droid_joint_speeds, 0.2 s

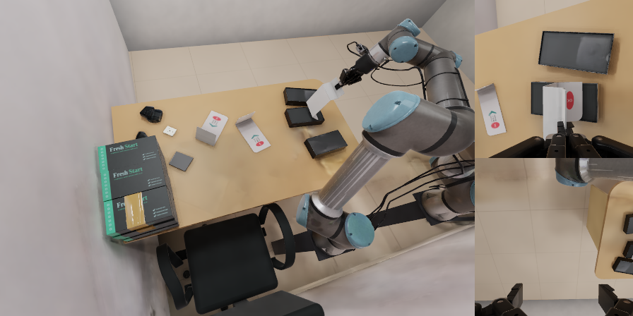R joints 1 -131 77 -37 -61 -88, 262 -358 578, 49 0 -87, 0 100 0, 88. L joints 51 -65 72 -82 -71 -219, 609 99 243, 2 40 -92, -4 -92 -40, 3. Camera 30 834 949, 39 -22 -89, -25 -96 12

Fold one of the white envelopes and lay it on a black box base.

[0.00, 0.00, 0.00, 0.00, 0.00, 0.00, 0.00, 0.01, 0.02, 0.07, -0.13, -0.07, 0.03, 1.00]
